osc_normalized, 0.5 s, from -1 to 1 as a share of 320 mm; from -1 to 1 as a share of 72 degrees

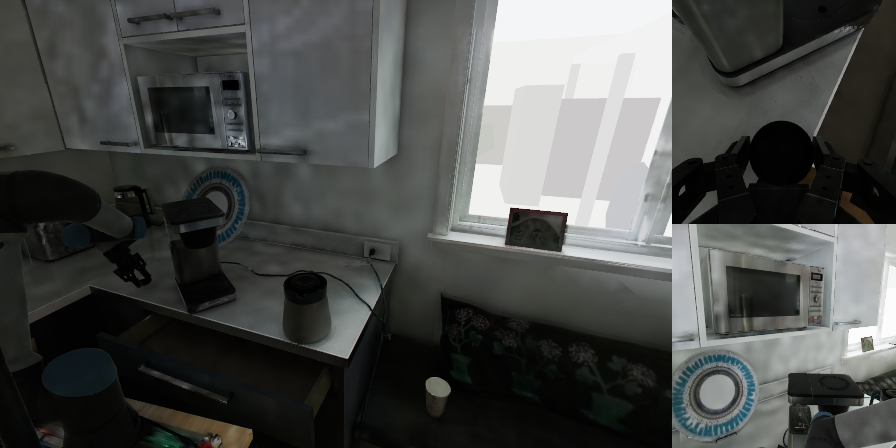R 425 363 253, 21 -45 -87, -90 -44 1, 55. Camera -304 -721 868, 87 35 -35, 37 -93 -1

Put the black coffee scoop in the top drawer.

[-0.175, -0.267, -0.082, -0.001, 0.002, 0.324, 0.65]
